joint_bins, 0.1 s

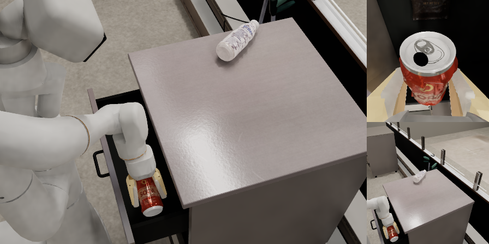R joints -20 -8 73 132 -15 69 -25, 249 -158 -151, 4 -42 -91, 100 -6 7, 64. Camera 111 -797 1018, 22 58 -78, 93 -36 0

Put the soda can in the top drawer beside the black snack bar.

129 130 129 130 126 126 131 87
